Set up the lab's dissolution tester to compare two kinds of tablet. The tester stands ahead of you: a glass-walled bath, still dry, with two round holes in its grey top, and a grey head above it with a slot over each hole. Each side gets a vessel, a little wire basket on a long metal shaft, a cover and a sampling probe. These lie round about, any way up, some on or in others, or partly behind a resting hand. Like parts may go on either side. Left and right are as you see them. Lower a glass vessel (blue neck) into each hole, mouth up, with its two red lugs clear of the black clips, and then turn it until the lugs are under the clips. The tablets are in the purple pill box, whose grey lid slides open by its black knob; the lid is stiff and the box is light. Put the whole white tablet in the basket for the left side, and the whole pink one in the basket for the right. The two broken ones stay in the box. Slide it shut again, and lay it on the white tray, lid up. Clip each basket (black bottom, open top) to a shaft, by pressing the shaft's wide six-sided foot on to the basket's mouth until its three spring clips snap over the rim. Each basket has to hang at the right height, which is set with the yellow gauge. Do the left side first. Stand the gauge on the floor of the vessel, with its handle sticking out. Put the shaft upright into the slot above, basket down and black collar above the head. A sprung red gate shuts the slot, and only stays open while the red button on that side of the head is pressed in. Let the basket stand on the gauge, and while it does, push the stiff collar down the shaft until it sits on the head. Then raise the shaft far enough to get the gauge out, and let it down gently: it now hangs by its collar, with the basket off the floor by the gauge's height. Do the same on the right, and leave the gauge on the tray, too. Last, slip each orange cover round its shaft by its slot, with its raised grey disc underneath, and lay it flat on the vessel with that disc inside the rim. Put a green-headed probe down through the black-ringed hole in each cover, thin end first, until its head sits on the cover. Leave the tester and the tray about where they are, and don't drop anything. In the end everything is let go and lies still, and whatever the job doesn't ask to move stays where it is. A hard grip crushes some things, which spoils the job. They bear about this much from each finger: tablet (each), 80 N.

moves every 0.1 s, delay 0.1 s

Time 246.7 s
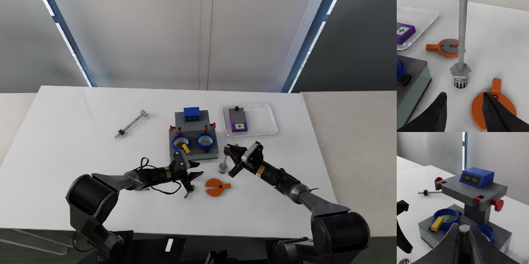C556 R529687361426516566567500574010 L506710350585541534537500407036

R501511499498500497491
R501512499497500497491
R501512499497500497491
R501512499497500497491
R501512499497500497491
R501512499497500497491
R501511499497500497491
R501510499498500498491
R501508499
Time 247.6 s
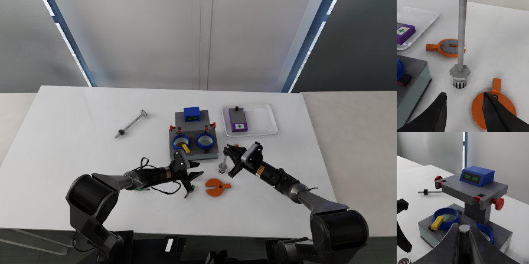C556 R529689361426517566567500575010 L506710350585541534537500407036

R501505499
R501504499
R501504500
R501504500
R500504499
R500504500
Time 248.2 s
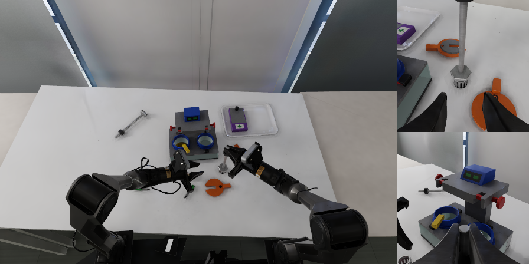C556 R529689361426517565566500575010 L506710350585541534537500407036

R501504500
R501504500
R501503500
R501503500
R501503500
R501503500
R501502500
R501502500
R501502500
hold
R500498500 L487495505501496499493
R500494500 L474489511501493498493
R500491500 L463484514502490497500
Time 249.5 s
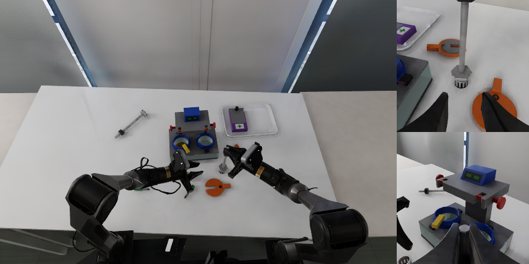C556 R529689361426516565566500575010 L505710351584541536539501408032

R500491500 L469485510502492497500
R499485500 L470484506503493497493
R499478501502500501491 L467484506503493497493
R499472501503500501491 L463482508503491496500
R498473501504500502491 L473486504502494497500
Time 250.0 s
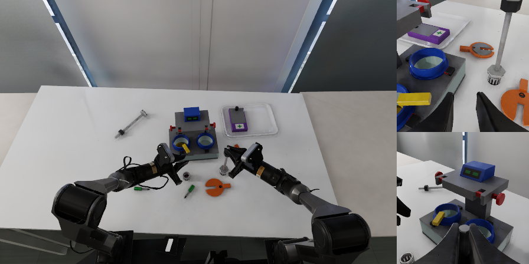C556 R530689360428521566568503574010 L489703359578536551553503415024

R494465503508499502491 L474486505502494497493
R490456505511499502491 L470486508503494497493
R487447506514500502491 L465484511503492496500
R488447505514499504491 L474487506502495497500
R484439504516499506491 L477488510502497497492
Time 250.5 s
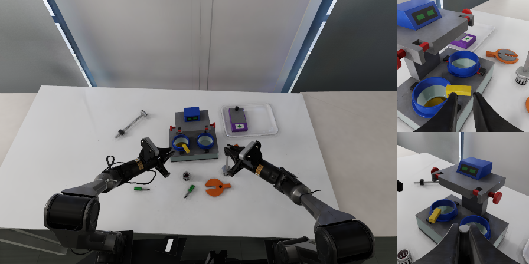C556 R529687361430525567569499573010 L477698364573532560562504422018

R480434505518500507491 L476488517502498497492
R477427506521500507491 L473486525503498496500
R481434504519500507491 L481491519502499497500
R481432502518500508491 L487498522501502497500
R478428500518501509491 L491503528500505497500
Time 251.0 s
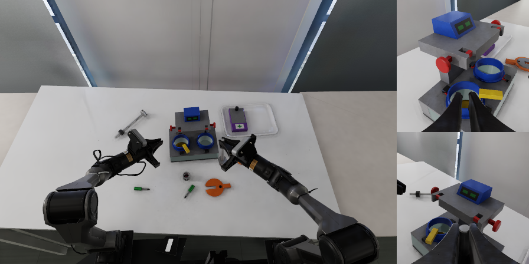C556 R523678363431520570570491571010 L467694373571527565566505425010

R474422499519501510491 L490505536499507496500
R481430498517500510491 L493503524499505497490
R480430496515500511491 L501504517499505497490
R476428494514500511491 L508506514499506497500
R471423492514501511491 L512508517498507497500
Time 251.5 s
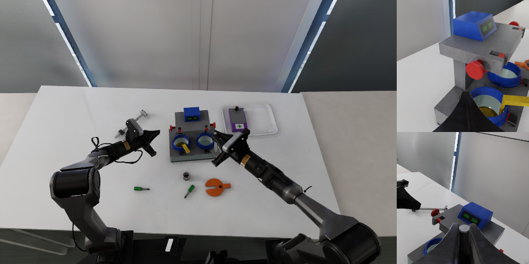C556 R515669364433514573572485568010 L464696385575525561562503422000

R480431493513500511491 L510506510498506498500
R477435493509500512491 L515503504499504499500
R472437492506500512491 L519500500
R472439492506500512491 L518500500
R470446496504500512491 L515500502
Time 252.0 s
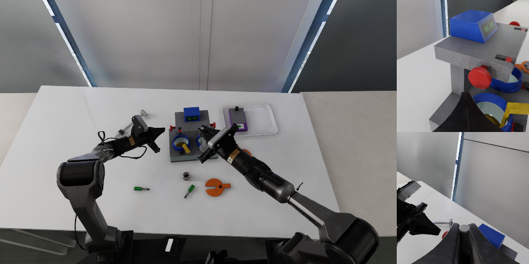C556 R504659362433511573572486568010 L470698388579525556558501418000

R466452500502501512491 L514500503
R465463509500503510491 L512500503
R467471515498505510491 L511499503
R479471515500505509491 L509499502
R487475521501507509491 L507499501
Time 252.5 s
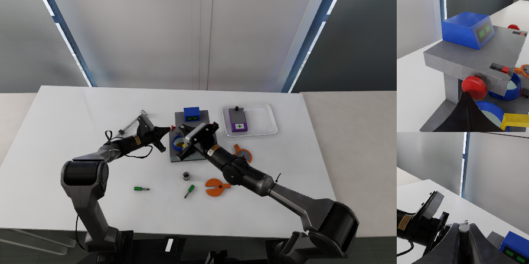C556 R488661364433518572572494569010 L474699389579525556558500419000

R492476524502509508491 L504499500
R495473522503509508491 L503499500
R500471522505509508491 L503499500
R503467521506509508491 L503499500
R504464520507508508491 L503499499
